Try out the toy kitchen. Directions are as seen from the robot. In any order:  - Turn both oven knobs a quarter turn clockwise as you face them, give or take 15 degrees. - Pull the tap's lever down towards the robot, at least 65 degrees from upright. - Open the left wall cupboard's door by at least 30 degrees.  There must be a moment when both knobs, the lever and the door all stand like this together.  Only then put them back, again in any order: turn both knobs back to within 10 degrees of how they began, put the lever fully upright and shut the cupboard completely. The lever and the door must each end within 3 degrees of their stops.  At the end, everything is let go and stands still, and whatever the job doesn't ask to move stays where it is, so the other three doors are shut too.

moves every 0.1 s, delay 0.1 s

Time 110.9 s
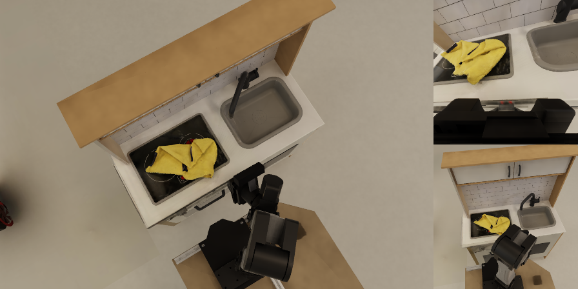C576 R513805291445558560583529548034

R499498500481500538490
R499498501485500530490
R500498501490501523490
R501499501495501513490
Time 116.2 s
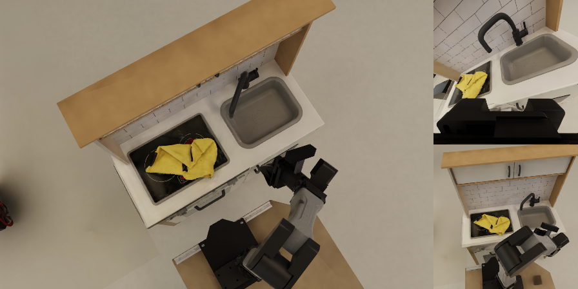C576 R538783302447552567583547530018

R539467554495533510500
R525473560490537518489
R512481561486539525500
R496488563483538530500
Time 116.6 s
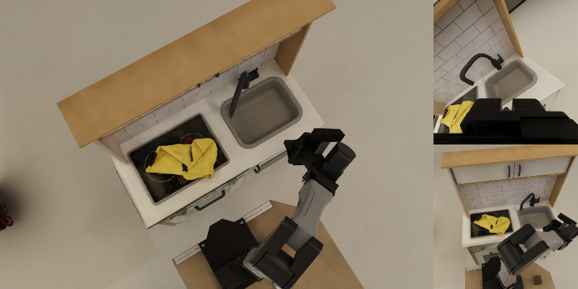C576 R552772321467549581586550505000

R492491564483539532500
R492490566484539531500
R492489567485540531500
R492488567486540530500
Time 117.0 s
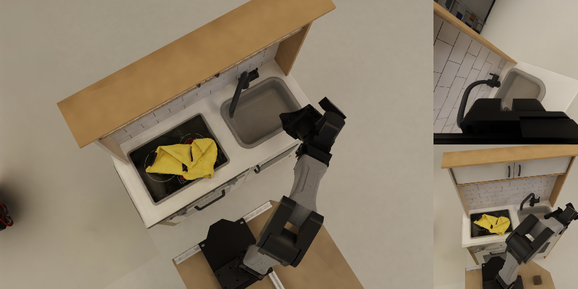C576 R549769341479555581564570470000

R491490567486540530500
R489494568487539529500
R488497569488538527500
R486507562490532520500
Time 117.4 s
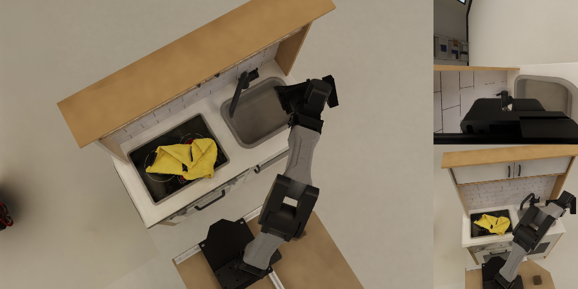C576 R545767362489563577527576441000

R484514556492526514500
R484517545495519508500
R485516538496514504500
R490509524498510501500
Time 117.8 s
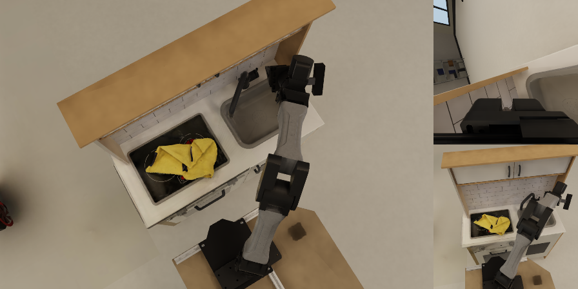C576 R540771379496569572502572431000

R494502514500507500500
R497498507501505499500
R497498506501503499500
R496498505
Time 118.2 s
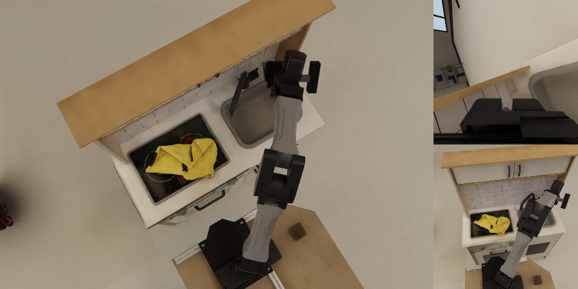C576 R539773382500571571498571429000

R495498505
R495499504
R496500503
R498500502
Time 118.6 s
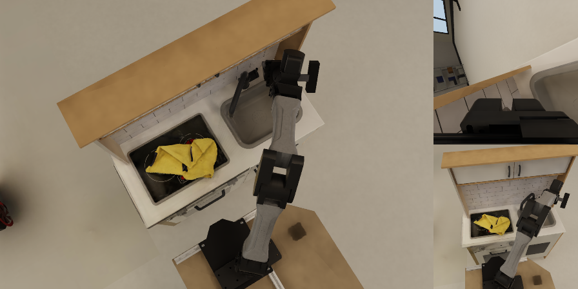C576 R538773383501570571497571430000

hold
hold
hold
hold
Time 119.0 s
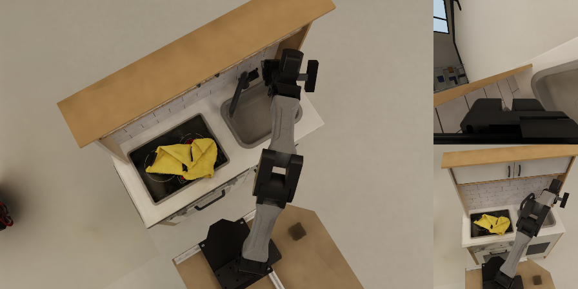C576 R537773384501570572497572430000

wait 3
R498500500500498500500
R496500499500497500500
R491500497500492500500
R485500495500488500500
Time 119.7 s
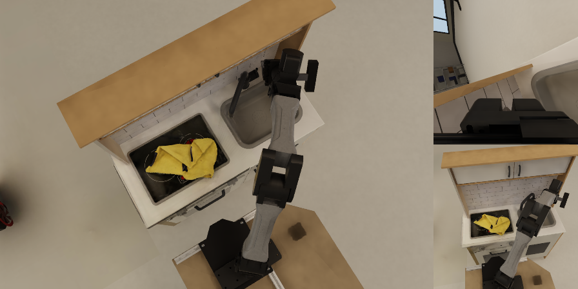C576 R537773384501570572498572430000

R480503492499486500500
R478505489497486500500
R486513482493487500500
R494517476491488500500
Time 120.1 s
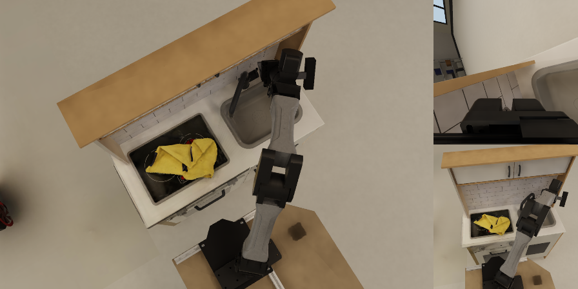C576 R534773382494571570504571429000

R502522474488493500500
R504530469484497500500
R504539468480508501500
R503546467477517501500
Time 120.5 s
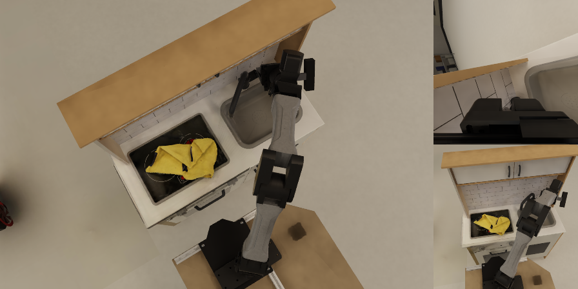C576 R534776378492576564508564424000

R505542474480521501500
R503539477482522501500
R500533481486515500500
R499528483489509500500
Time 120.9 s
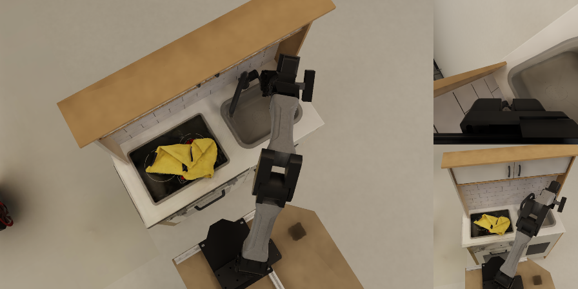C576 R536781374502585553493553416000

R502506489496504500500
R504485494501502500500
R508476486
R512466479
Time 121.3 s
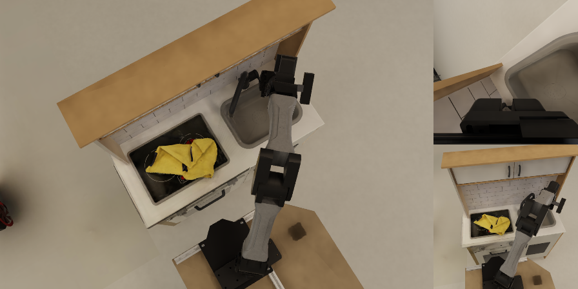C576 R536782373505586552489552415000

R509466480
R509469485
R507479488
R505488487
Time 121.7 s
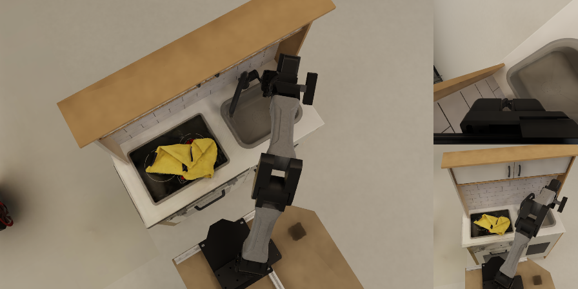C576 R537776372505585552488553416000

R504490487
R505490487
R505488491
R504489495
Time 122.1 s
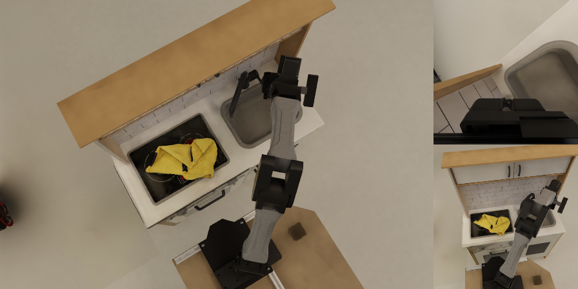C576 R538776369505586551488551415000

R501494498
R499500498
R498504498
R498504499
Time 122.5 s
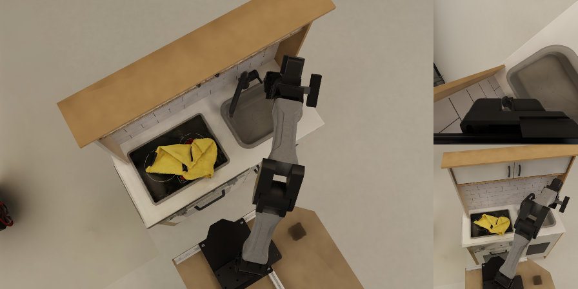C576 R539773369506585553488553416000

R498502500
R499502501
R499502501
R499502501
R499502501
R499501501
R499501501
R505492490502498499500
R510482479504495498500
R512475470511487494500
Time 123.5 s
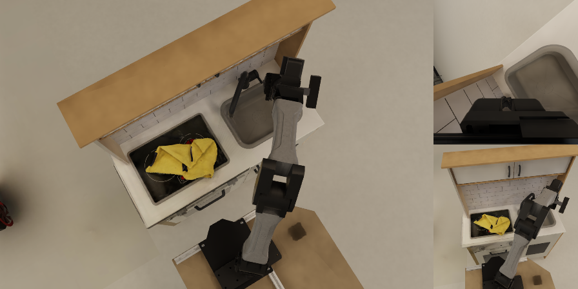C576 R539774366505586551489551415000

R514465471521479489500
R508466471524472487500
R502474469522468486500
R496481469521466485514
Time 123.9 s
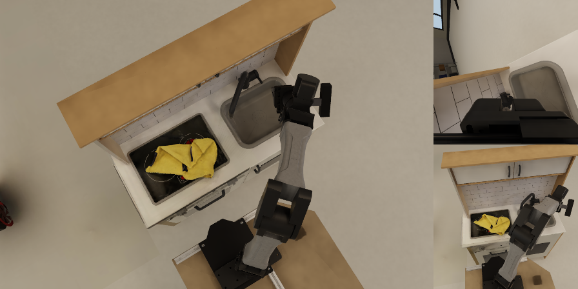C576 R544764358502572570509569428000

R493483468521465484505
R487477468522466482505
R483470469524467480500
R474462470525469477510
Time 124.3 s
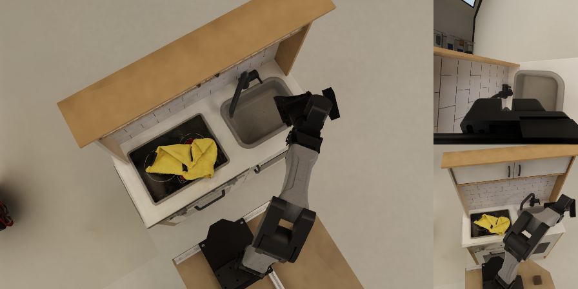C576 R544759348488555583541579454001

R468458470526471475508
R462454470525474473512
R457452470525477472507
R453451472525478471512
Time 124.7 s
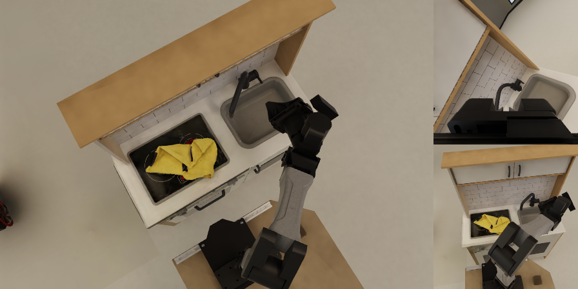C576 R535745338476536590568573489016

R451452472525479470507
R454454473525480470513
R455456474525481470508
R453456480524482471511
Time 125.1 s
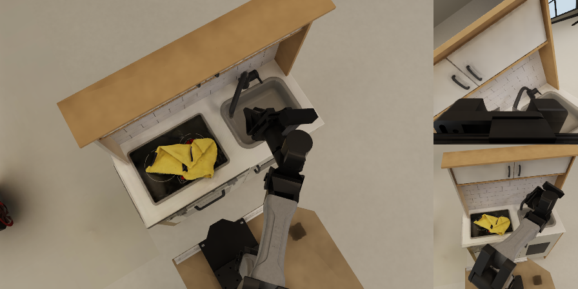C576 R520727329463519591585548524031

R450457485524483471506
R451460505520488476506
R455455523519494480500
R464460538516500487500
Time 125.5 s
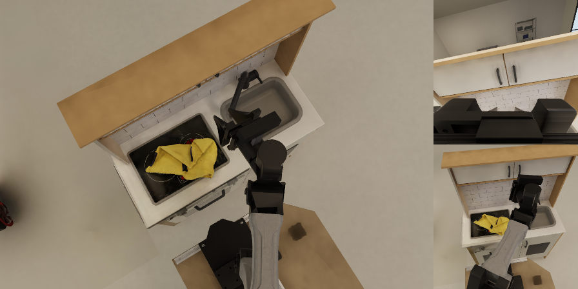C576 R501715324447510584584517551040

R472475545510503491500
R481490545505505495500
R485493541503505497500
R492491527504505499500
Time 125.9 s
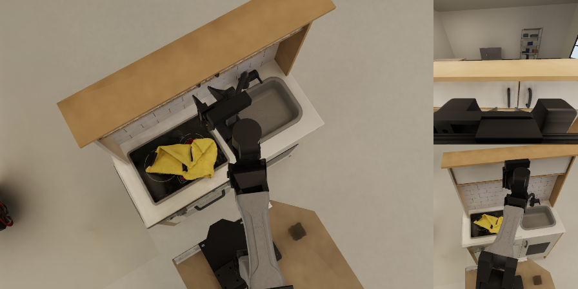C576 R490709335446508584584505554040

R496488516504504499500
R498487509504503500480
R498487508504502500480
R497490507503501500490
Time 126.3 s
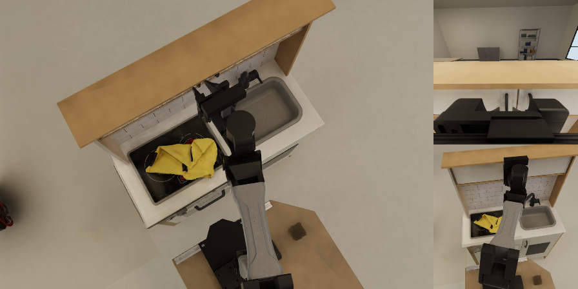C576 R489709339448508585586504552021

R497490507503501500508
R498492506
R499496504
R500499502
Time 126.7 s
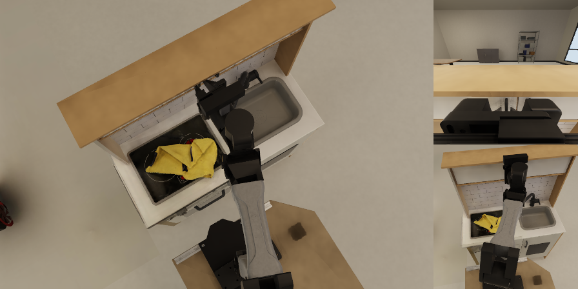C576 R489707340449506586586502551021

R499500501
hold
hold
hold
R500500500500500500479
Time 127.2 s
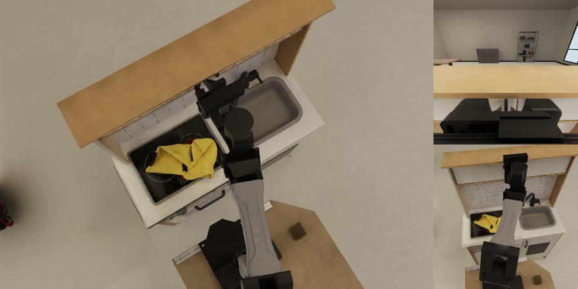C576 R489707340449506586586502551021

R500500500500500500479
R500500500500500500494
R500500500500500500495
R500500500500500500495
hold
R503500495500501500495
R506500490500502500495
R511501475500505500495
R517501461500508500495
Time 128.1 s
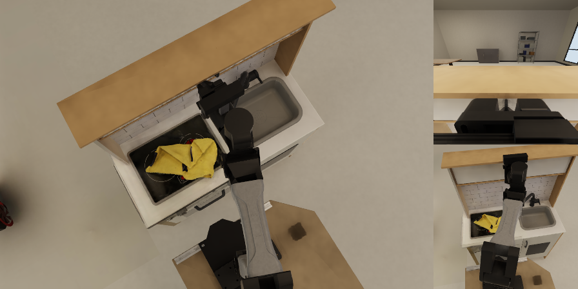C576 R489707340449506586586502551006

R521501444499511501495
R520501436500513501495
R516501432501514501495
R511501432501513501494
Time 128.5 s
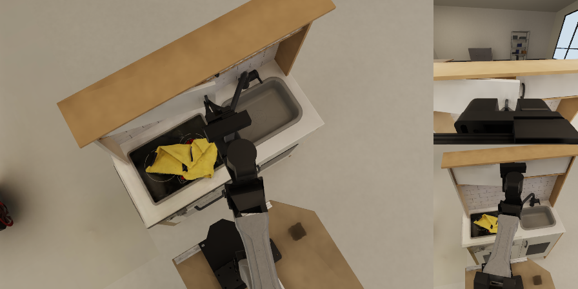C576 R495707324461507592592502539006

R505501438501512501494
R501501445501510501494
R499501460502507501494
R498500471502505502494
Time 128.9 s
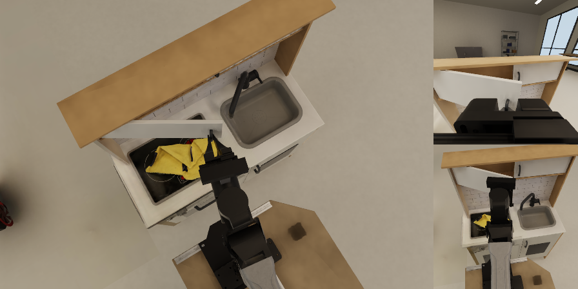C576 R496707304474508596597501526006

R499500483502502502494
R499500489
R499500493
R499500494
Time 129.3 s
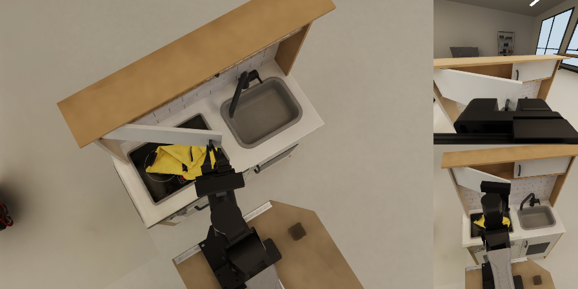C576 R496707300478508597598501522006

R499500494501498502494
R499500494501498502494
R499500495
R499500497
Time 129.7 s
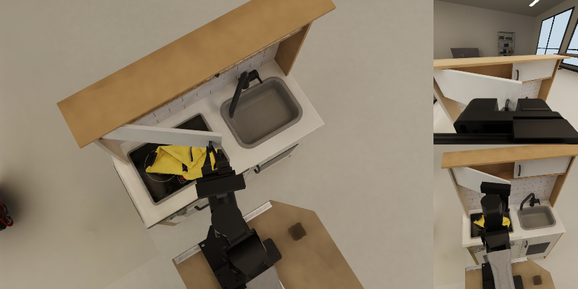C576 R496707299478507597597502522006

R500500498
hold
hold
hold
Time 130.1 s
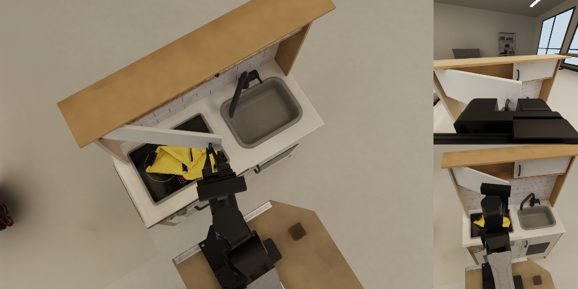C576 R496707298477506597597503523006

hold
R501501506500499499494
R502501512500498499494
R500501525500494499494
R501500536500492499494
R498501546500490498494
R495500551500487498494
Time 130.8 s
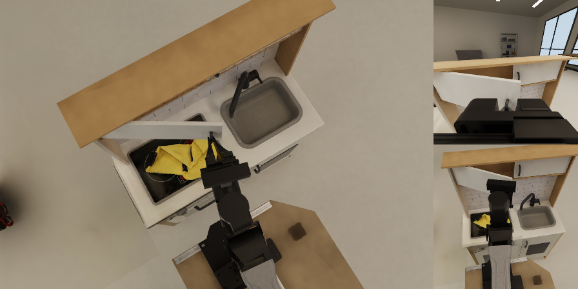C576 R496707307472505596596504528006

R491500554499486498494
R488500554498486498494
R485500550498487498494
R484500547499487498494
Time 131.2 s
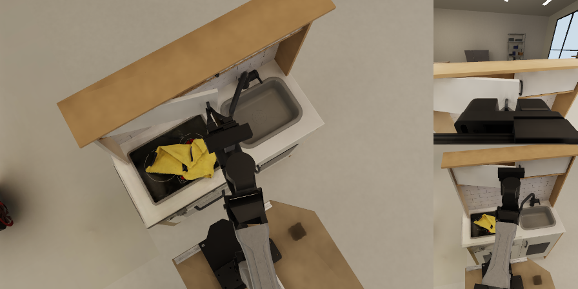C576 R495707324462504592592503538006

R484500538499488499495
R485500532499490499495
R487500524499492499495
R488500521499493500495
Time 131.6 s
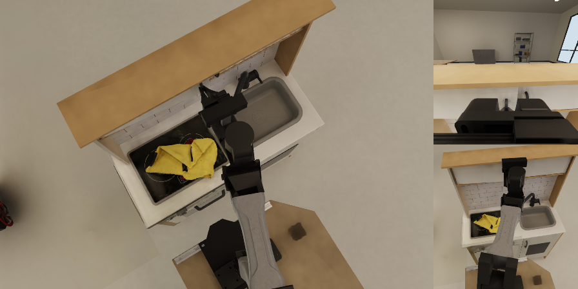C576 R491707336454505589589502546005

R489501518499494500495
R490501517499494500495
R494501511498496500537
R497500508498497500537
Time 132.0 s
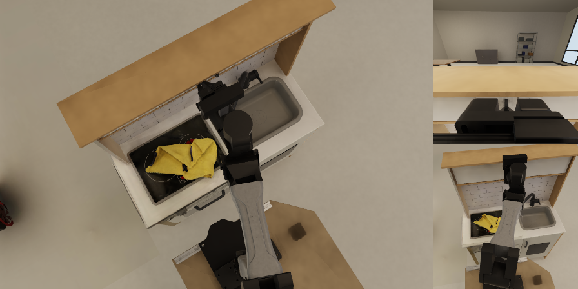C576 R489707340450505586587502550009

R501501502498499500530
R507505496498501500508
R507506496497502500500
R506507496497502500500
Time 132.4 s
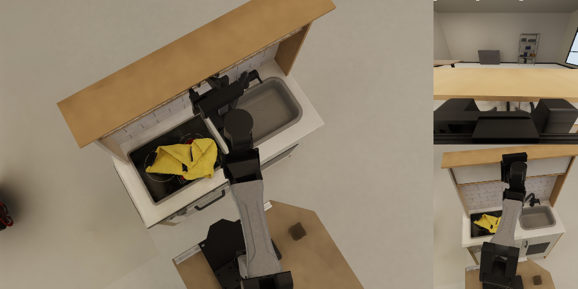C576 R488705340448503585585501552043

R505510499496502499500
R504515501495502499500
R504516502495502499500
R505516502495502500500
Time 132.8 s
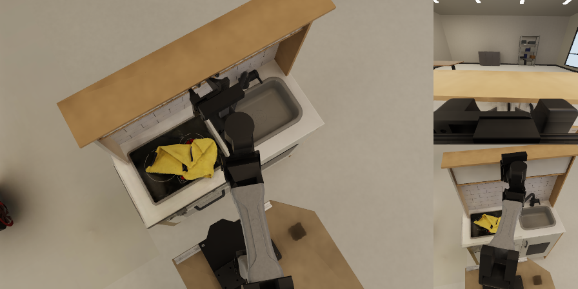C576 R488703339448502585585500552042

R504514502495502500500
R504511502496502500500
R504506503
R503504503
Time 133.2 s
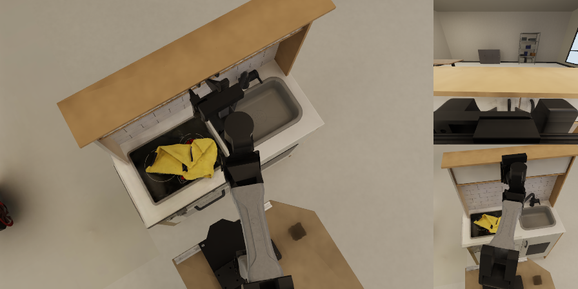C576 R488706338448505585585502552042

R503504503
R503504502
R502504502
R501503502
R500502502
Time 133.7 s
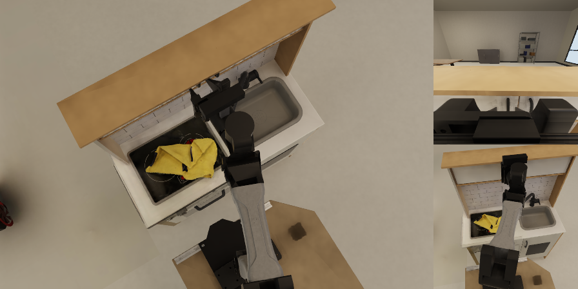C576 R488706338448505585586502552042

R500502502
R500502501
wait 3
R508501487
R516501474
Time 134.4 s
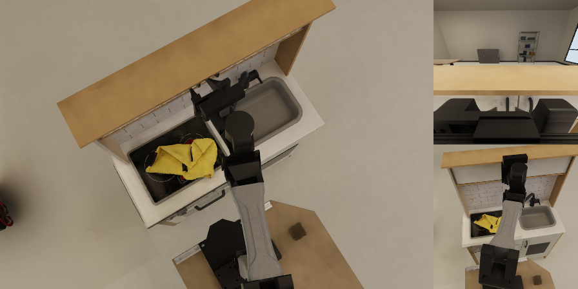C576 R489707339449506586586502551042

R532510460497500503500
R541509451497499507500
R544522463491500515493
R540537478484500522493
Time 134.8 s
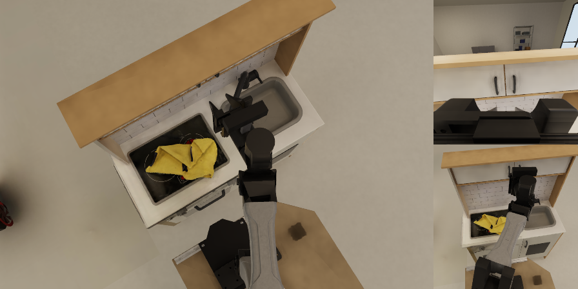C576 R504715330455511589589509544039

R533549497479500527492
R528553507476501531495
R526554513476502532489
R527552514476503533500
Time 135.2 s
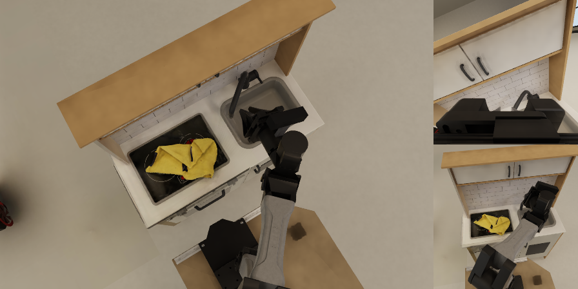C576 R520732330459520589586541531025

R528550514476504533489
R529548516476505532500
R531541520479506531490
R534532525481507530500
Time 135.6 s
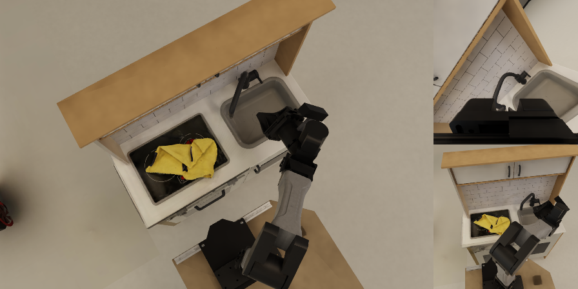C576 R532756335459535584567574502011

R533531530482507529494
R530534534482508528500
R516533542484508524495
R504531548485508520500
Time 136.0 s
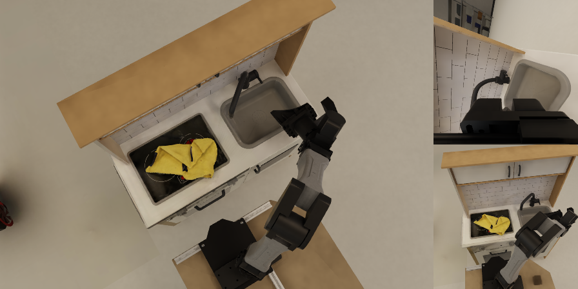C576 R544775343457543579540588474000

R492522551490506514500
R484517553493505509500
R478510549497503505500
R479506546500502502500
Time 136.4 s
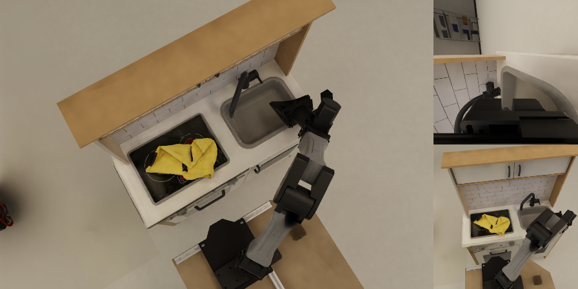C576 R544787356455548575523588458000

R488499533
R494494522503501500500
R498490515504500499500
R498489513504499499500
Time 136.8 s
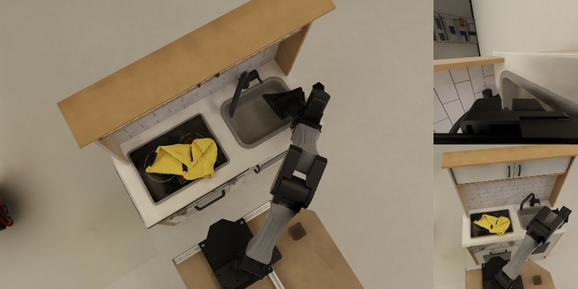C576 R540791362455549575520587455000

R498490512504499498500
R497491512504499498500
R496493509503499499500
R496496506
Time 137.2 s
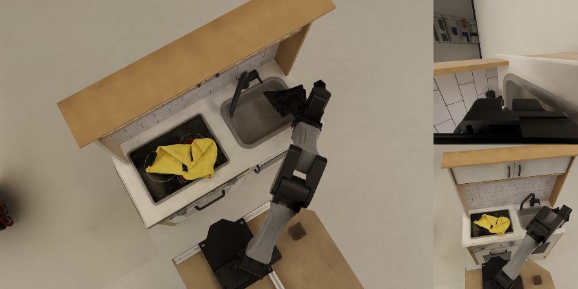C576 R540789364456548576521588457000

R497499503
hold
hold
hold
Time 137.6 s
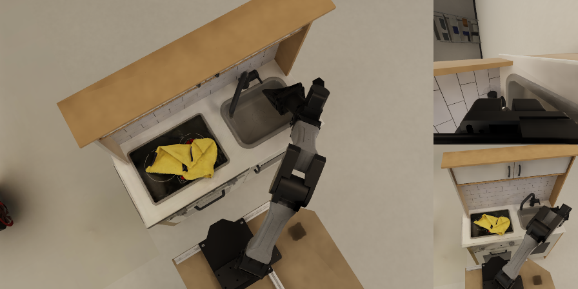C576 R540788365456547576521588458000

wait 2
R498499502501501500500
R497499504501502499500
R494500508499504500500
R491501510498506500500
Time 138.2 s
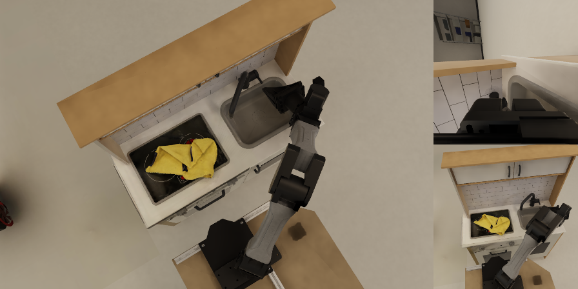C576 R539787367457546578522589459000

R492498511499506501500
R494496510500505502500
R498488507503502504500
R500480505508499506500
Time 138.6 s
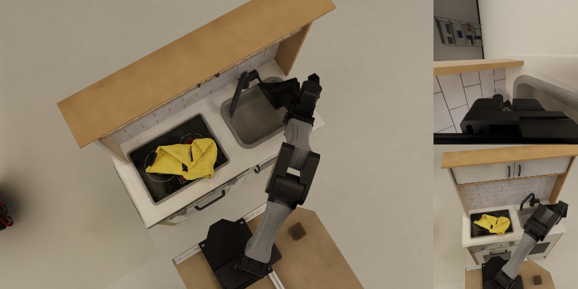C576 R536786371459545580520589460000

R498475505509497506500
R496475503508496507500
R495481505505500506500
R494484508503502505500
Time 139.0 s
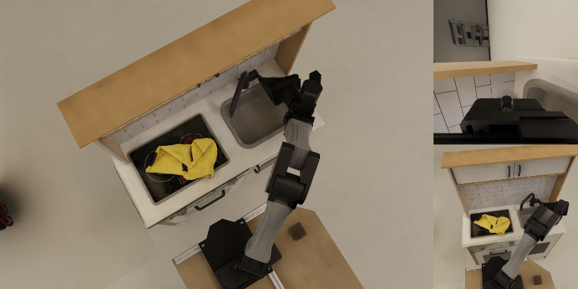C576 R536781373458536583517593468000

R494489508501503504500
R494492507500504502500
R494494508500504501500
R494495508500504501500
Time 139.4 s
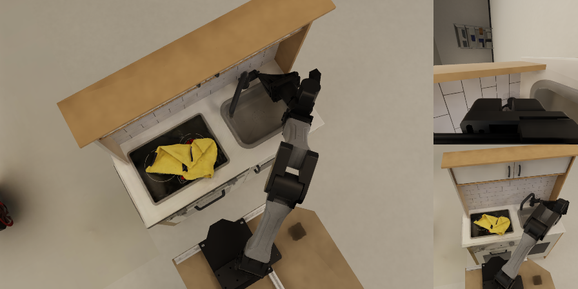C576 R535778376459533585513594470000

R494496508499504500500
R494496507499505500500
R496497505500503500500
R496497504
